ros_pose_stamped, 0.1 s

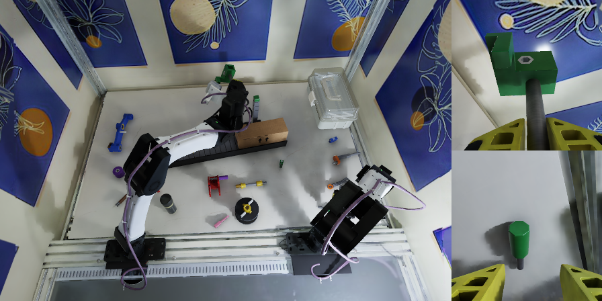R 105 -377 42, 5 22 -97, -93 36 4, 40. L 494 -51 274, 100 -4 -9, 7 -35 93, 13. Camera -196 -23 941, 53 1 -85, -3 -100 -3
right_pose: {position: {x: 0.1048, y: -0.3770, z: 0.0423}, orientation: {x: -0.560, y: 0.820, z: 0.079, w: 0.084}}
right_gripper: {position: 0.0403}
left_pose: {position: {x: 0.4941, y: -0.0514, z: 0.2741}, orientation: {x: 0.613, y: 0.410, z: 0.546, w: 0.397}}
left_gripper: {position: 0.0132}

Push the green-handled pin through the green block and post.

right_pose: {position: {x: 0.1112, y: -0.3883, z: 0.0318}, orientation: {x: -0.554, y: 0.830, z: 0.037, w: 0.062}}
right_gripper: {position: 0.0408}
left_pose: {position: {x: 0.4941, y: -0.0514, z: 0.2743}, orientation: {x: 0.613, y: 0.410, z: 0.546, w: 0.396}}
left_gripper: {position: 0.0000}
